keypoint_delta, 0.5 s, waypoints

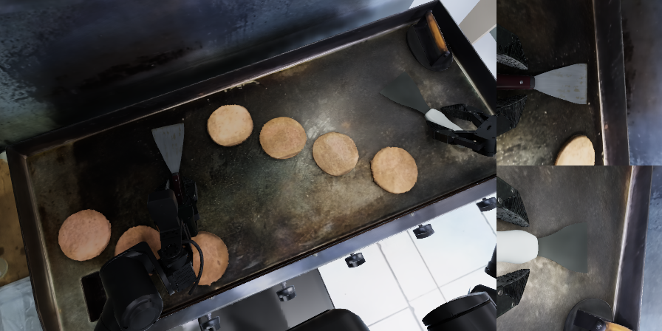R 488 794 378, -53 58 62, 76 1 65, 55. L -177 791 201, -19 57 80, 97 1 22, 33. Camera 805, 0 96 29, 100 0 0

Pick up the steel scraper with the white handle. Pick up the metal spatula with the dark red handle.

R500506499503500503495500498 L500505500496498501505499503
